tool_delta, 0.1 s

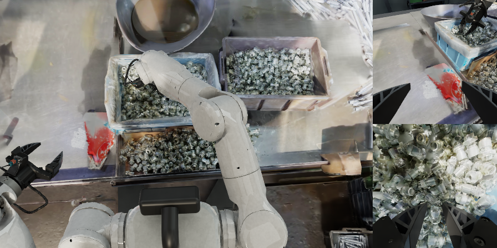R -129 1066 539, -10 95 29, -45 -31 84, 25. L -451 941 224, 29 58 76, 93 2 -37, 90. Camera 1169, -1 95 32, 100 1 0

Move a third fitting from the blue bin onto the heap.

R499500503500500500475
